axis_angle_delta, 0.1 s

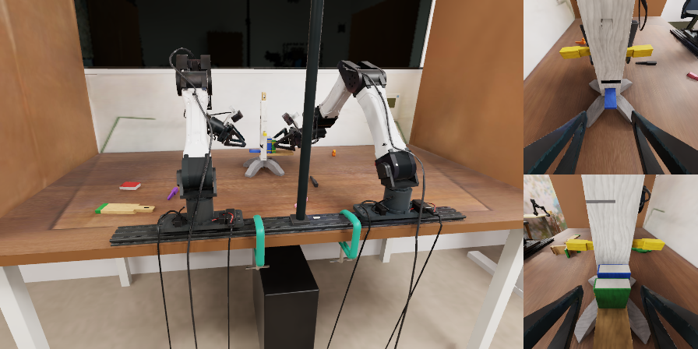R 434 -2 114, -1 98 -22, 100 1 0, 76. L 435 126 118, 1 -85 -52, -100 0 -1, 59. Camera -597 174 378, 93 -11 -36, -12 -99 0

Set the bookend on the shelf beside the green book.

right position: 0.3 -1.1 0.8; rotation: 0.09 -0.85 -0.52 1.1; gripper: 7.6
left position: 0.1 0.3 -0.3; rotation: -1.00 -0.03 0.01 3.5; gripper: 6.7
